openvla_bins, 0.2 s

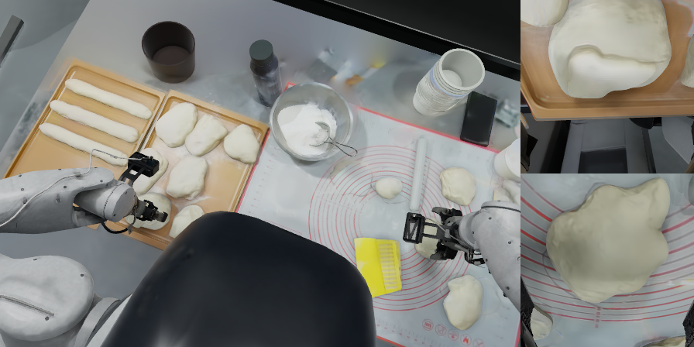R 454 158 964, -6 20 98, 24 -95 21, 117. L -305 91 970, 2 19 98, 92 37 -9, 118. Camera 1024, 0 -24 -97

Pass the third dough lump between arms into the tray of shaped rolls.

130 133 146 127 131 126 241 128 128 128 128 128 128 253
